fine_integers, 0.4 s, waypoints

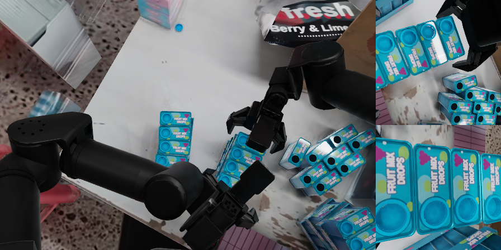R 334 -108 131, -46 15 -87, 32 95 -1, 107. L 204 -68 222, 32 -25 -91, -62 -78 0, 107. Camera 176 30 1057, 20 2 -98, 12 -99 0
33424,-10838,13076,-4251,-26031,-1028,10660,20445,-6775,22217,27794,-9719,5919,10660

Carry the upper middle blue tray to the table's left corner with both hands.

33040,-10578,11204,-4182,-25914,-1123,10660,20461,-6772,22224,27784,-9729,5915,10660
